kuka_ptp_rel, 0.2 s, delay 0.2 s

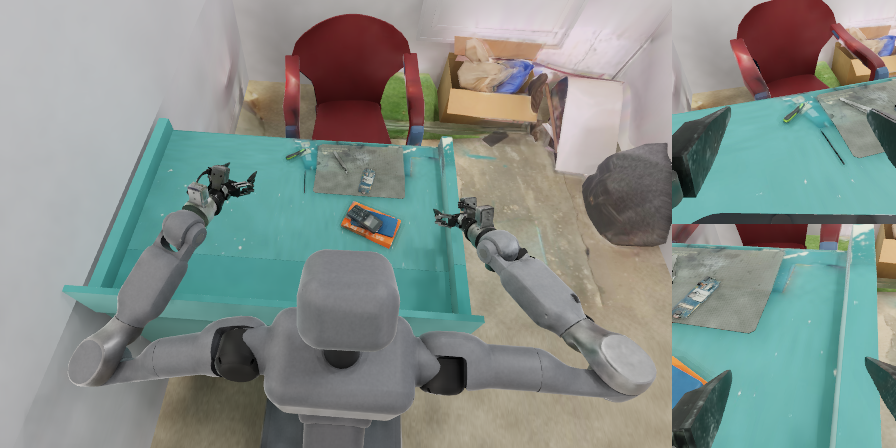R joints -41 -7 2 120 98 -22 12, 538 -323 156, 78 24 -57, 29 -96 0, 88. L joints 79 -16 -63 -125 -85 34 -10, 537 329 295, 92 -25 -28, -27 -96 -2, 88. Camera -179 17 1212, 51 2 -86, 7 -100 2

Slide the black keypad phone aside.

R: PTP_REL {A1 5.79, A2 9.64, A3 0.15, A4 -0.86, A5 -4.94, A6 -13.81, A7 0.82}
